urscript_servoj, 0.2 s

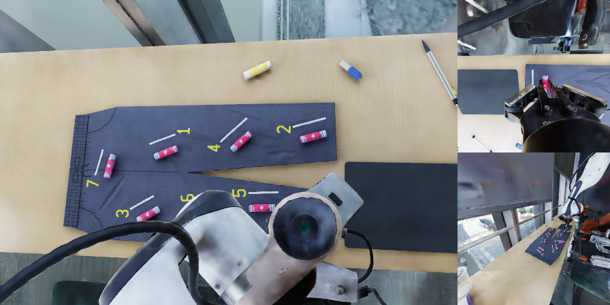R joints 2 27 -21 -135 28 160 -43, 457 -192 29, 0 0 -100, -1 100 0, 13. Camera 454 -191 850, 17 18 -97, 5 -98 -17
servoj([0.0400, 0.4787, -0.3682, -2.3617, 0.4826, 2.7876, -0.7523])
rq_move(216)

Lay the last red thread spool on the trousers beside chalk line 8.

servoj([0.0313, 0.4978, -0.3576, -2.3553, 0.4967, 2.7974, -0.7635])
rq_move(247)
